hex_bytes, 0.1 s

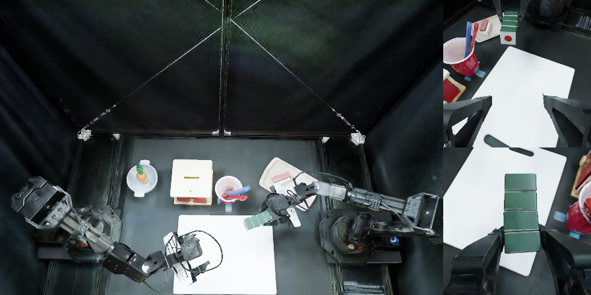R 165 1072 249, -71 64 -28, -38 -2 93, 37. L -38 1023 134, 67 67 32, 43 0 -90, 63. Camera 1235, 2 90 43, 100 -2 0

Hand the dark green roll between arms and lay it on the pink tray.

7718477AA7F2801807A6F800800800800800800000
